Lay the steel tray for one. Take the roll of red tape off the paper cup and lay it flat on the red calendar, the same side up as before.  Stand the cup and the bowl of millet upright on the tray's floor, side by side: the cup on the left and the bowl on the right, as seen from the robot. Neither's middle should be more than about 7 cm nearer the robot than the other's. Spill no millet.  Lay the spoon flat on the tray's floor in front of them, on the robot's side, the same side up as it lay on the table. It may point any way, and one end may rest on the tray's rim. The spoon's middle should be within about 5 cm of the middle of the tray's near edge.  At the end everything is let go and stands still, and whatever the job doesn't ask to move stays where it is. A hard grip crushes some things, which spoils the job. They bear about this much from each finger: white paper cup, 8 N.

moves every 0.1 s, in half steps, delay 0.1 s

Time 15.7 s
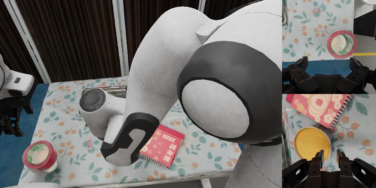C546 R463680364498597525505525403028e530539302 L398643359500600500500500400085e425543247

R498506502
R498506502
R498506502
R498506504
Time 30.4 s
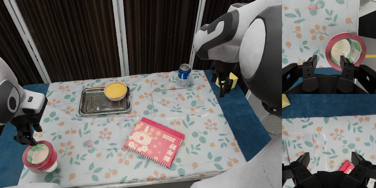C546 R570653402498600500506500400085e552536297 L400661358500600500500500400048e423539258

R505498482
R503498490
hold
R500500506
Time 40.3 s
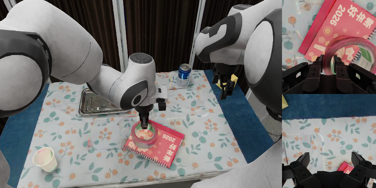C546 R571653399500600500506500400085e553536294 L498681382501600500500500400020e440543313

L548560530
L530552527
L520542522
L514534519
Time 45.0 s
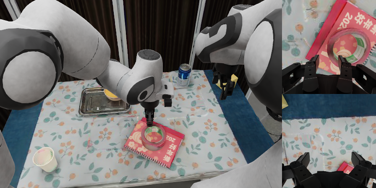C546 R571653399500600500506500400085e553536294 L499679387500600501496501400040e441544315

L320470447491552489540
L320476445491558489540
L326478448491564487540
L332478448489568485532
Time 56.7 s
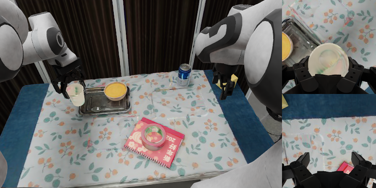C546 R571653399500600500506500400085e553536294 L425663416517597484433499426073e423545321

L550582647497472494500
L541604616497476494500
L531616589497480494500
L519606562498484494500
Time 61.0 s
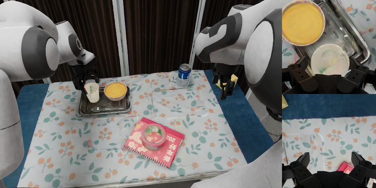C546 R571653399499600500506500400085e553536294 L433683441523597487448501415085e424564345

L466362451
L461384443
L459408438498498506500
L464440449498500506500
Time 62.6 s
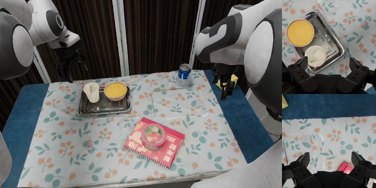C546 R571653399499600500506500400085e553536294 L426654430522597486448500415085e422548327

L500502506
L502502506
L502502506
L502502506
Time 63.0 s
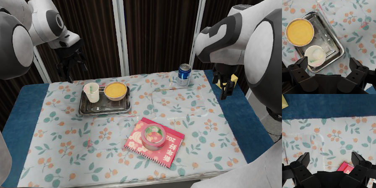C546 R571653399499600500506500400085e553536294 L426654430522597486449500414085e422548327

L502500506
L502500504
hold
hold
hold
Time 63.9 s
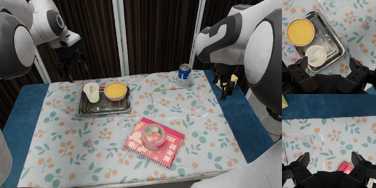C546 R571653399499600500506500400085e553536294 L426655431522597486449500414085e422549328

hold
hold
hold
hold
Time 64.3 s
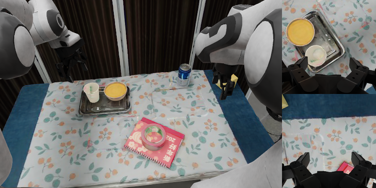C546 R571653399499600500506500400085e553536294 L426655431522597486449500414085e422549328

hold
hold
hold
hold
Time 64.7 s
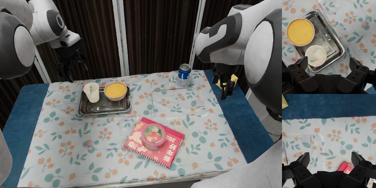C546 R571653399499600500506500400085e553536294 L426655431522597486449500414085e422549328

done
